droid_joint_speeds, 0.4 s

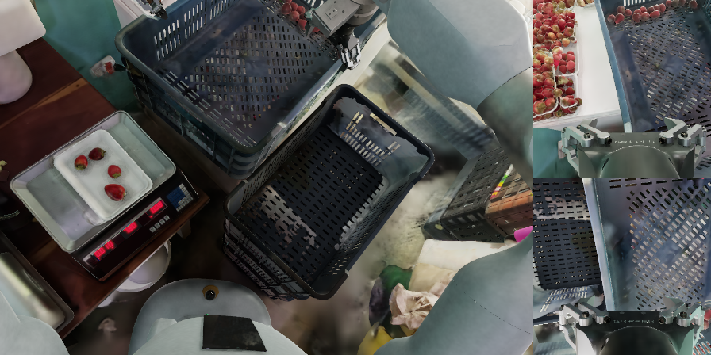R joints -121 -76 76 63 29 15 -70, 650 -153 406, 24 -6 -97, 65 75 12, 101. L joints 116 71 -42 -59 -109 29 49, 698 220 414, 35 -29 -89, -74 -67 -7, 101. Camera 140 45 989, 33 -15 -93, 8 -98 19

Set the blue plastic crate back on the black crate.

[-0.14, -0.04, -0.12, -0.27, -0.24, 0.28, 0.09, 0.00, 0.14, 0.00, -0.07, 0.02, -0.39, -0.04, -0.37, 0.00]
